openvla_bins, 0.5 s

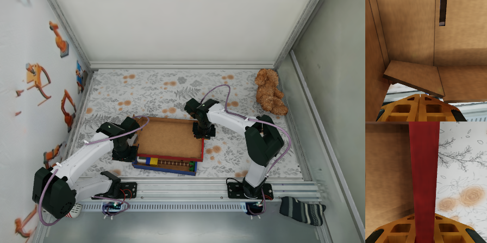R 98 77 961, 3 50 86, 100 6 -7, 8. L -237 171 893, 3 54 84, 99 8 -9, 0. Camera 946, 0 -50 -87

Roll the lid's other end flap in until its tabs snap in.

128 128 128 129 128 128 0 125 121 129 127 127 126 1
